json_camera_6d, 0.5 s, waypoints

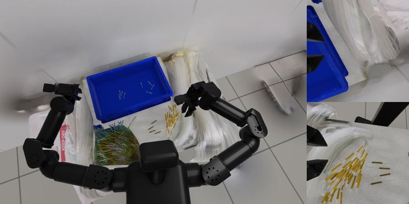R 210 76 1144, -14 62 77, -42 -74 52, 27. L -484 -45 1136, -10 10 99, 11 -99 11, 26. Camera 1297, 1 -38 -92
{"right": {"position": [0.210, 0.076, 1.144], "rotation": [-0.896, 0.255, -0.364, -0.423, -0.742, 0.520], "gripper": 0.027}, "left": {"position": [-0.484, -0.045, 1.136], "rotation": [-0.989, -0.118, -0.090, 0.108, -0.988, 0.109], "gripper": 0.026}}

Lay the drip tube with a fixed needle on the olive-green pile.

{"right": {"position": [0.219, 0.074, 1.136], "rotation": [-0.899, 0.247, -0.361, -0.414, -0.747, 0.520], "gripper": 0.027}, "left": {"position": [-0.484, -0.045, 1.136], "rotation": [-0.989, -0.117, -0.090, 0.107, -0.988, 0.109], "gripper": 0.027}}
